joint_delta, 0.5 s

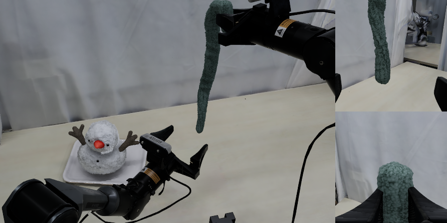R joints 24 75 -106 3 44 -1, 337 -137 591, 89 43 -15, 43 -90 -1, 21. L joints -50 99 -42 2 -58 -3, 314 -58 274, 65 -76 7, -76 -65 0, 100. Camera -255 104 896, 73 -15 -66, -20 -98 0

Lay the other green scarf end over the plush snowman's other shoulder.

R499504485508492492479 L498501509488493505500
